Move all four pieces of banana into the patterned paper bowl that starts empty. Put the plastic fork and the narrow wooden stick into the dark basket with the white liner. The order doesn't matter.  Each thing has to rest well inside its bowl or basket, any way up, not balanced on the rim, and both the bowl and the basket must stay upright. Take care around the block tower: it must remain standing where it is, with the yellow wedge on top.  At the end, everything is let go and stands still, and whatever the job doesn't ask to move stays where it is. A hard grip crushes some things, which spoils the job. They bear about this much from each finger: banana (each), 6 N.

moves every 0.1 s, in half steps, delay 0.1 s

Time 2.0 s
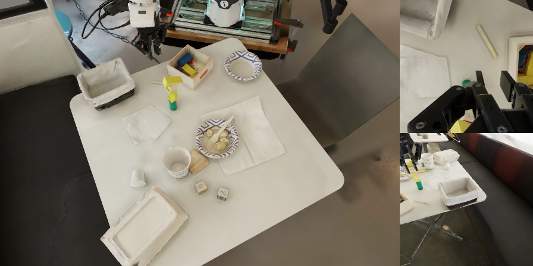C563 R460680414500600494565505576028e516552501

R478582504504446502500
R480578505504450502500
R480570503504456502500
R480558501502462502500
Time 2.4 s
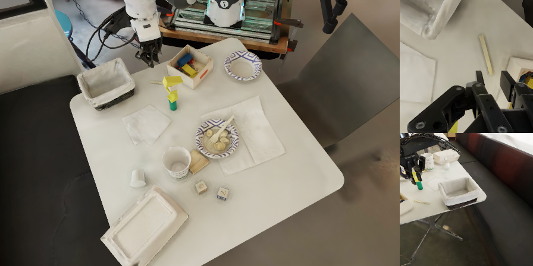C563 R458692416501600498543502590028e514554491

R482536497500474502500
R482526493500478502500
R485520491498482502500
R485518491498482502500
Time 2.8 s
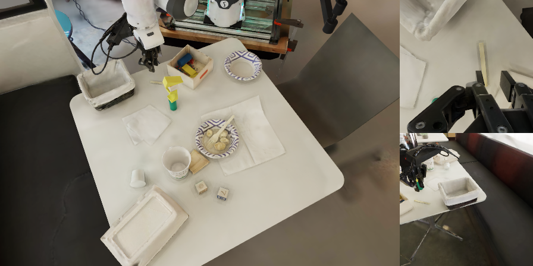C563 R456700418500600500529500596028e513556483

R485518491498484502500
R487518491498486502500
R487518491498486500500
R487518491498486500500
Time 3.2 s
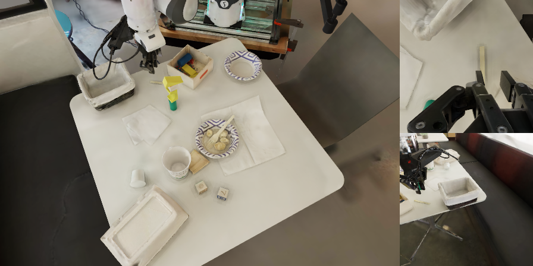C563 R456703419500600501522499598028e513557480

R485514491498490500500
R485508489498494502500
R487502489
R489498487
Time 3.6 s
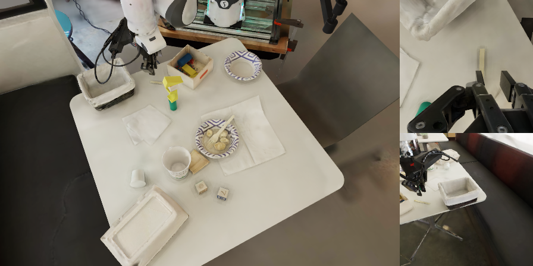C563 R455705419500600502518498598028e513558478

R489496487
R489496489
R491498491
R494500496
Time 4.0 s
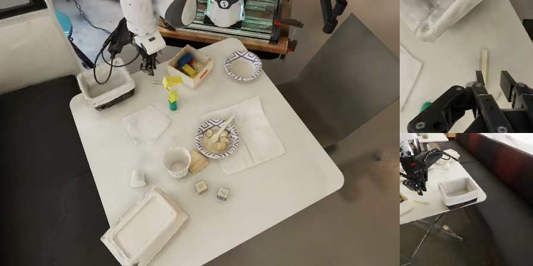C563 R454704418500600501517499598028e512558478

hold
hold
hold
hold
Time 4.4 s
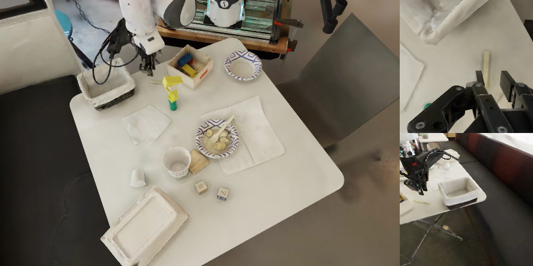C563 R454704418499600500517500598028e512559477

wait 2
R514526503
R524548506500498500500
R527556508
R521564512
R511558511
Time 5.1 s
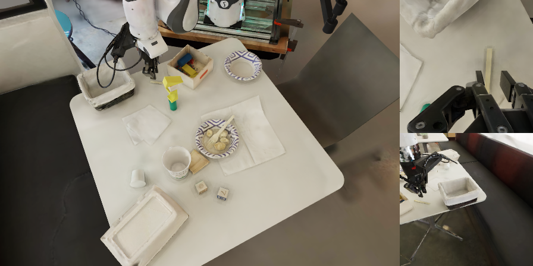C563 R457711417500600500517500599028e512561473

R503550508
R499538508
R500528504
R498522502
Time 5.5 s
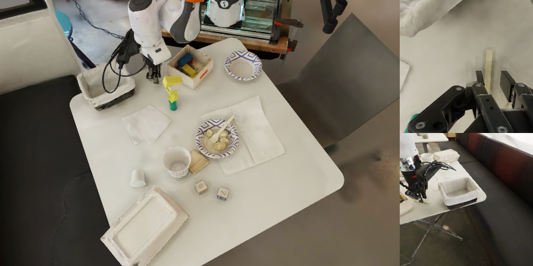C563 R458718419500600501517500599028e510564468

R498518498
R498514498
R498512498
R498510498
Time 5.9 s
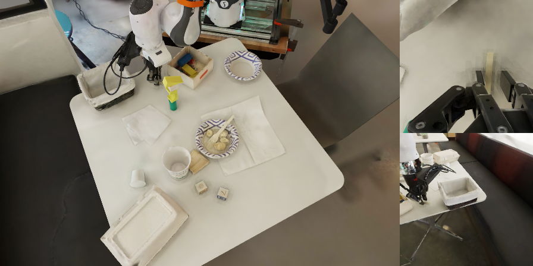C563 R458720419500600500517500599028e509565466

R498508498
R498508498
R498508498
R500508500
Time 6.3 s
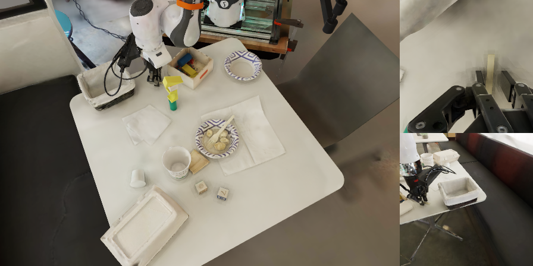C563 R458721418500600500517500599028e509566465

R500508500
R500500500
hold
hold
hold
hold
R500498500
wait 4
R500498500500500500478
R500498500500500500478
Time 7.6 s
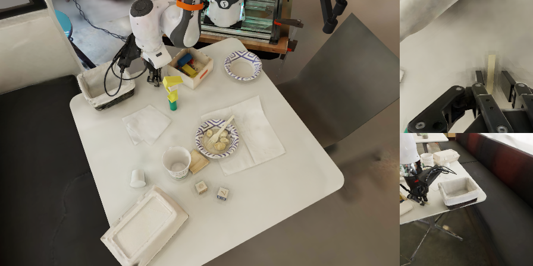C563 R457722418500600500517500599027e509566465

R502494502500500500481
R502490504500500500490
R502490504
R502490504
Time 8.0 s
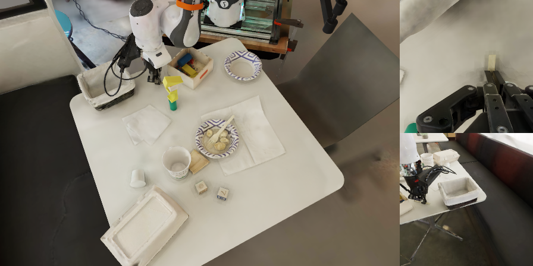C563 R457721418500600500517500599007e509566465

R502490504
R502490504
R502490504
R502490506
R504492506
R505468508
R508444507
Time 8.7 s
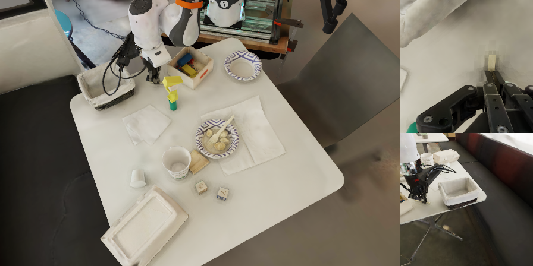C563 R457720418499600500516501599007e509565467

R510408503
R512382501
R516406501
R518438503
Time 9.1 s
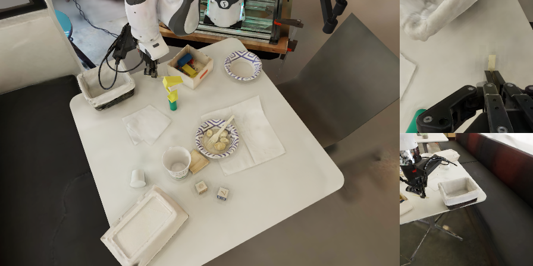C563 R456709418498600501515500599007e512560474

R516474505
R512498505
R508506503
R504506500
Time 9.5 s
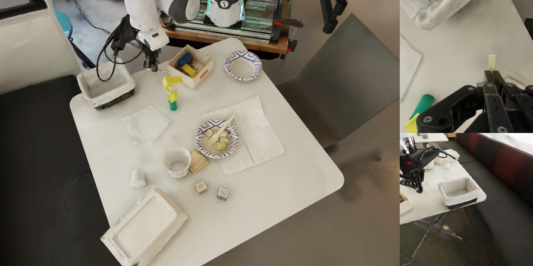C563 R458703419500600499516501599007e513557482

R500504498
R498504498
R496504500
R494504500
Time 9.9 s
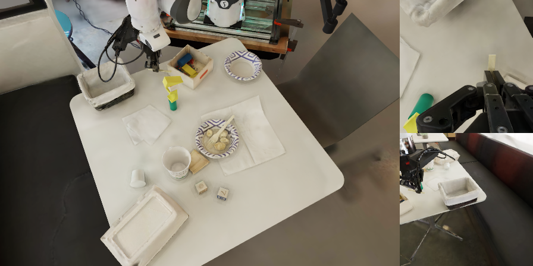C563 R458703419500600500517500599007e513557482

R494502498
R494502498
R496500496
R496500496
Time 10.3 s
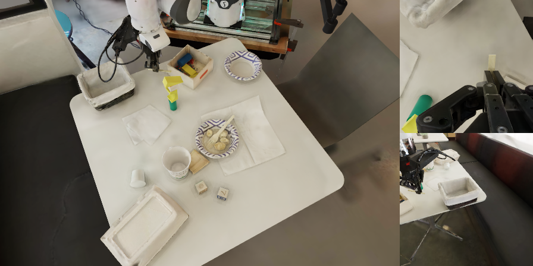C563 R458704419500600500517500599007e513557481

R496498496
hold
hold
hold
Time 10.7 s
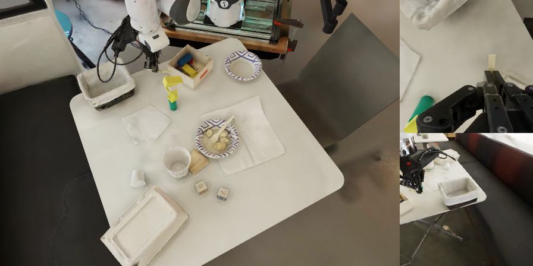C563 R457703419499600500517500599007e513557481

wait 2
R475484506500506500500
R449468512500514500500
R425456517500518500500
R412448518500520500500
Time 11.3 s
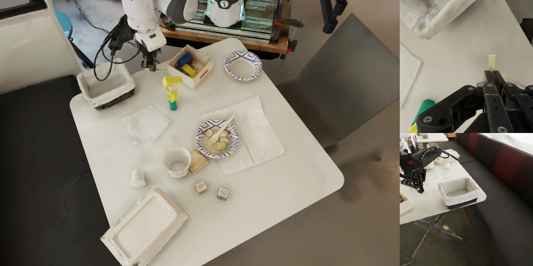C563 R454702419499600501520499598007e513557481

R410446517498520500500
R413450512498522498500
R413454506498522498500
R414460500498522498500
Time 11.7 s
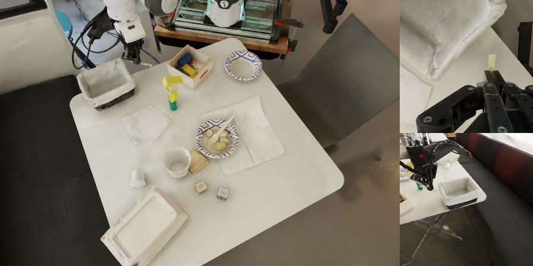C563 R440694422499600501530499595007e510557483

R411474485498522500500
R410488471498522498500
R411500459498522498500
R416522448498522498500
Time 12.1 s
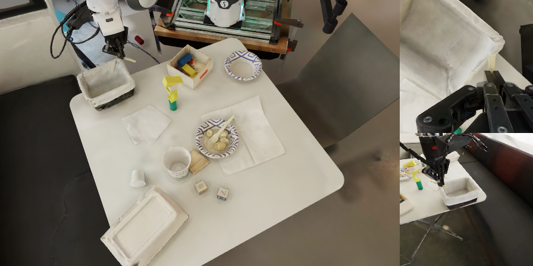C563 R427688421498600501540500592007e508559480

R422542440498524498500
R429556435498522496500
R442576442498522496500
R452592448498522496500
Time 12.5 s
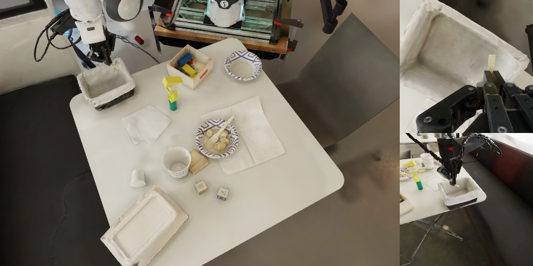C563 R416692415498600502549500587007e503565470

R461598459496522496500
R472576468496516498500
R478568474494510498500
R484558477492506499500
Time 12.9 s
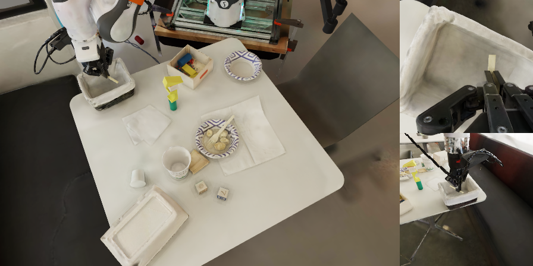C563 R412704411500600505556496583007e498574460

R489554479490506499500
R491548483490504499500
R491544485490504499500
R491532485490502499500
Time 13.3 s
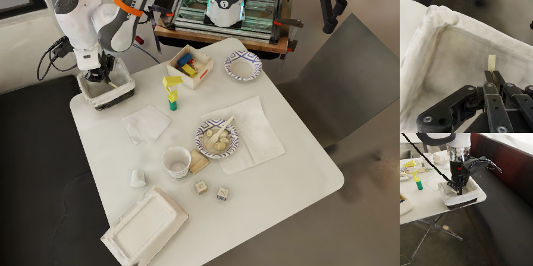C563 R411710411500600505557496582007e495578457

R491528485490502499500
R493526485490502499500
R493526485490502501500
R495528486490500501500
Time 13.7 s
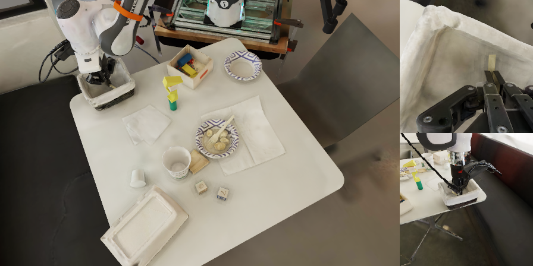C563 R411714410500600505558496582007e494580456

R495530486490500499500
R495526488490500499500
R493520487490500499500
R493514487490500499500
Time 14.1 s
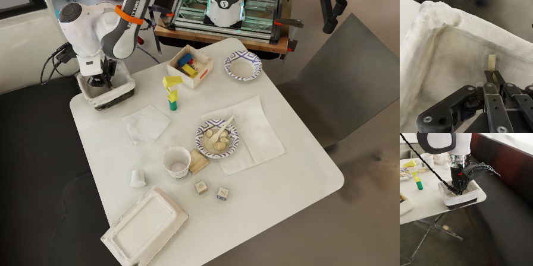C563 R411717410500600505558496582007e493581455

R495510488490500499513
R495508488490500499513
R495508488490500499511
R495508492492500499500
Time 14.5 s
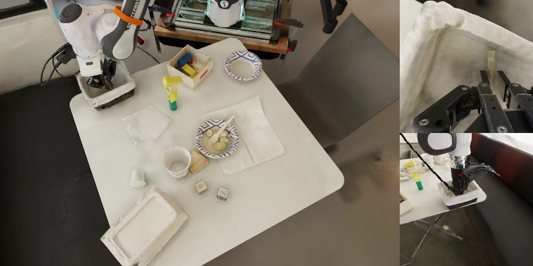C563 R411717409500600503558498582020e493581455

R496506496
R498504498
hold
hold
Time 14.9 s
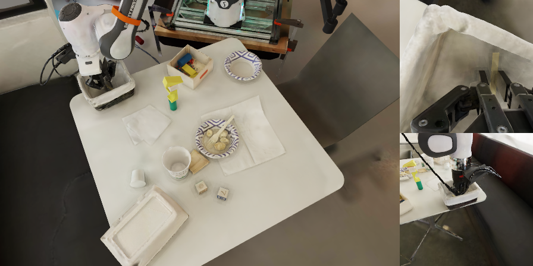C563 R410718409500600501558499582020e492582455

hold
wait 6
R502464502
R502430502
R511388493
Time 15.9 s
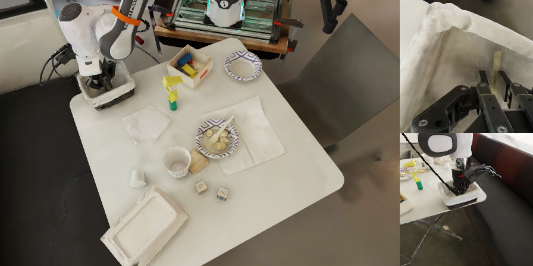C563 R409717408499600500558500582020e492581456

R523354488502502498500
R553354462504518498500
R576368441504536498500
R585410434506540498510
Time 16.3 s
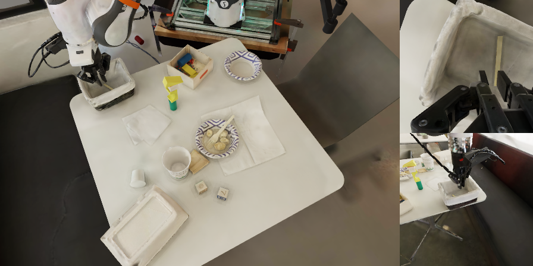C563 R412697400499600497563503578020e497574460

R583448438508540499510
R572472445508538499508
R546486471510530499500
R542486471510528501500
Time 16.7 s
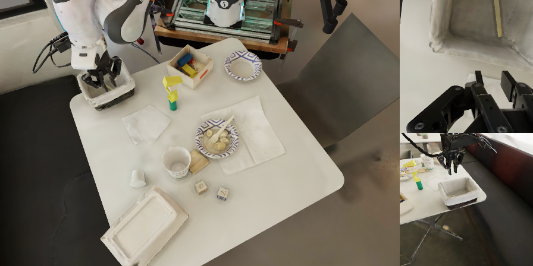C563 R423691389500600497574502567030e503571460

R541486465510530501500
R548484453510534501500
R537488463510526503500
R539490459510528503500
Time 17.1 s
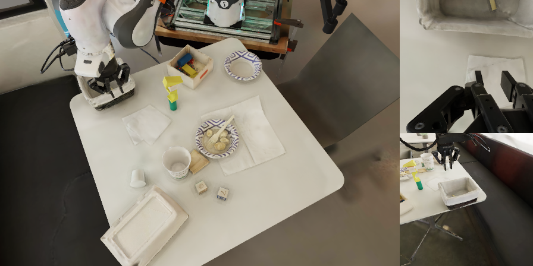C563 R432689380501600496584501554030e507571458

R543492457510530503500
R550490452510534503500
R539492463510528503500
R545492465510528503500
